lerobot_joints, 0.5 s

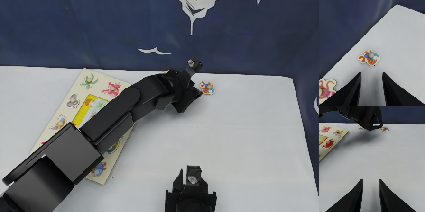R joints 18 9 44 -120 17 -43 45, 276 -81 80, 86 -1 -50, -1 -100 0, 25. L joints 38 -4 -48 65 31 -14 -39, 524 -108 48, 44 -65 -62, -82 -57 3, 34. Camera 96 -21 747, 47 1 -88, 3 -100 0
{"right_j1.pos": 17.8, "right_j2.pos": 9.1, "right_j3.pos": 44.5, "right_j4.pos": -120.3, "right_j5.pos": 16.8, "right_j6.pos": -42.8, "right_j7.pos": 45.5, "right_grip.pos": 25, "left_j1.pos": 37.5, "left_j2.pos": -3.5, "left_j3.pos": -48.0, "left_j4.pos": 65.2, "left_j5.pos": 30.5, "left_j6.pos": -14.1, "left_j7.pos": -38.8, "left_grip.pos": 34}

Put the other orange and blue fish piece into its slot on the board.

{"right_j1.pos": 17.8, "right_j2.pos": 9.1, "right_j3.pos": 44.5, "right_j4.pos": -120.3, "right_j5.pos": 16.8, "right_j6.pos": -42.8, "right_j7.pos": 45.5, "right_grip.pos": 26, "left_j1.pos": 39.1, "left_j2.pos": -2.1, "left_j3.pos": -48.6, "left_j4.pos": 61.8, "left_j5.pos": 29.5, "left_j6.pos": -15.2, "left_j7.pos": -36.9, "left_grip.pos": 35}
